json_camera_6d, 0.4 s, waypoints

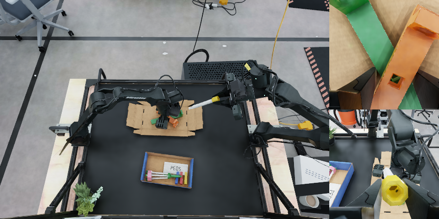R 209 -39 807, -90 19 39, 0 -90 43, 22. L 16 45 1093, 21 46 86, -22 88 -42, 39. Camera 1025, 0 -42 -91
{"right": {"position": [0.209, -0.039, 0.807], "rotation": [-0.430, -0.387, -0.816, -0.002, -0.903, 0.429], "gripper": 0.022}, "left": {"position": [0.016, 0.045, 1.093], "rotation": [0.951, 0.103, -0.291, -0.222, 0.882, -0.415], "gripper": 0.039}}

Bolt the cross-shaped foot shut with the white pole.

{"right": {"position": [0.209, -0.039, 0.807], "rotation": [-0.431, -0.386, -0.815, -0.002, -0.903, 0.429], "gripper": 0.000}, "left": {"position": [0.016, 0.044, 1.094], "rotation": [0.951, 0.101, -0.294, -0.221, 0.885, -0.410], "gripper": 0.023}}
